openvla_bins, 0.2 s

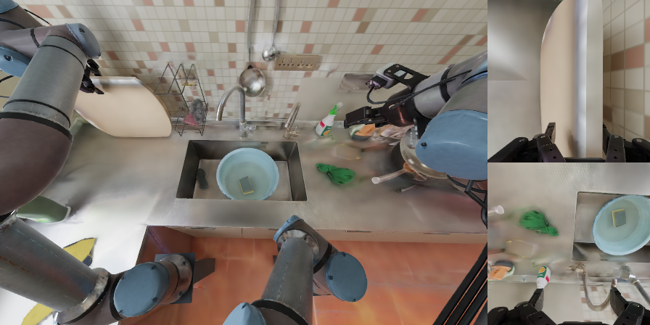R 335 -111 466, -4 3 100, -100 2 -4, 88. L -605 -327 688, 1 19 98, 2 -98 19, 59. Camera 966, 0 -49 -87

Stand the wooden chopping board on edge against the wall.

128 128 128 128 128 128 255 128 120 133 137 128 128 184
